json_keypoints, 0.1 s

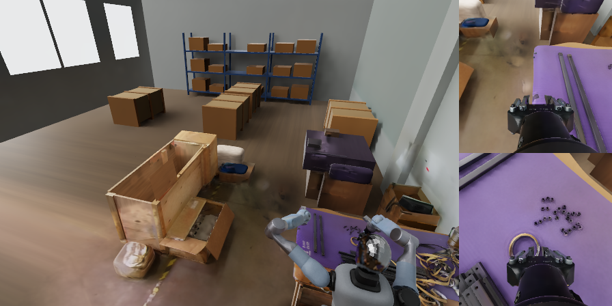R 705 -178 8, 20 21 -96, 74 -67 0, 21. L 623 311 115, 57 -1 -82, 1 -100 1, 42. Camera -922 442 1565, 84 27 -47, 31 -95 0
{"right": {"points": [681.6, -203.9, 122.9, 690.3, -164.6, 8.1, 720.5, -192.1, 8.2]}, "left": {"points": [553.9, 311.2, 213.2, 622.8, 279.8, 115.2, 622.5, 341.4, 114.6]}}

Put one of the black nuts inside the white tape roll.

{"right": {"points": [681.5, -203.9, 122.9, 690.0, -164.4, 8.0, 720.7, -192.3, 8.2]}, "left": {"points": [553.7, 311.1, 213.0, 622.6, 279.3, 114.9, 622.3, 341.6, 114.3]}}
